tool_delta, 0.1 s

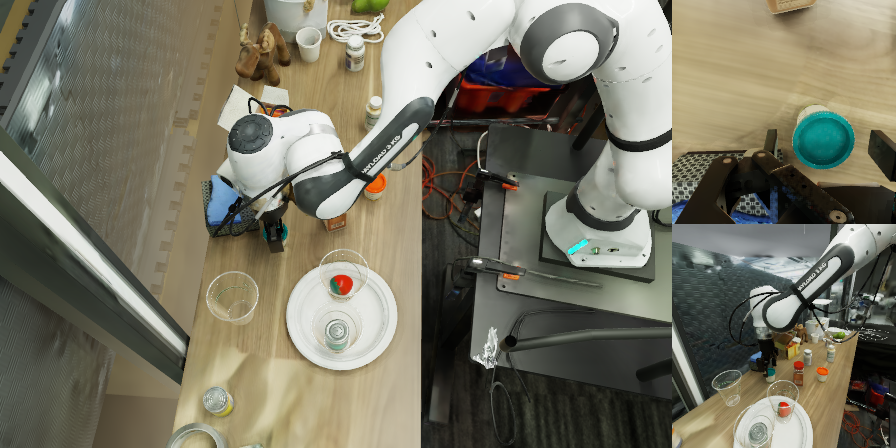R -119 1044 489, 2 100 1, 15 0 -99, 72. Camera 1105, 0 90 43, 100 0 0

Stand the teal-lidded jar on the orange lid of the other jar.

R498502511500497502501
